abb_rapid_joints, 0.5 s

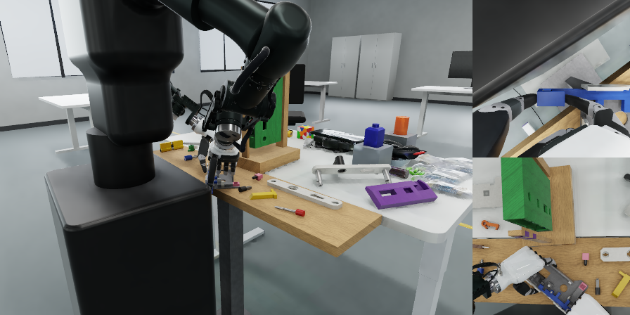R joints 22 -40 2 108 -133 0 -12, 146 -108 32, -23 14 -96, 53 85 0, 30, tips -3 111 204, -4 161 211, -13 120 143, -34 125 145, -52 130 146. L joints -49 18 18 -92 90 20 29, 253 5 26, -27 -43 -86, 85 -53 0, 81, tips 10 84 207, 12 185 215, 20 120 144, 41 126 145, 59 131 145. Camera -231 -769 348, 55 78 -30, 81 -58 -1
T_ROB_R: MoveAbsJ [22.3,-40.2,2.1,107.9,-133.3,0.2,-11.5], vmax, fine, tool0;
T_ROB_R: g_MoveTo 30.0;
T_ROB_R: Set_thumb [-2.8,110.6,204.2];
T_ROB_R: Set_index [-4.0,161.2,210.6];
T_ROB_R: Set_middle [-12.7,120.2,143.3];
T_ROB_R: Set_ring [-33.8,124.7,144.7];
T_ROB_R: Set_little [-51.8,130.4,146.1];
T_ROB_L: MoveAbsJ [-49.4,18.2,17.6,-91.9,89.8,19.8,28.9], vmax, fine, tool0;
T_ROB_L: g_MoveTo 81.4;
T_ROB_L: Set_thumb [9.8,84.3,207.0];
T_ROB_L: Set_index [11.9,184.7,214.7];
T_ROB_L: Set_middle [20.2,119.7,144.0];
T_ROB_L: Set_ring [40.6,125.6,145.0];
T_ROB_L: Set_little [58.5,130.8,145.5];

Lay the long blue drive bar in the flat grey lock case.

T_ROB_R: MoveAbsJ [24.8,-39.7,-1.7,106.8,-132.2,-2.4,-12.9], vmax, fine, tool0;
T_ROB_R: g_MoveTo 0.0;
T_ROB_R: Set_index [-4.0,160.9,210.5];
T_ROB_L: g_MoveTo 35.4;
T_ROB_L: Set_thumb [9.8,84.1,206.9];
T_ROB_L: Set_index [11.9,184.6,214.7];
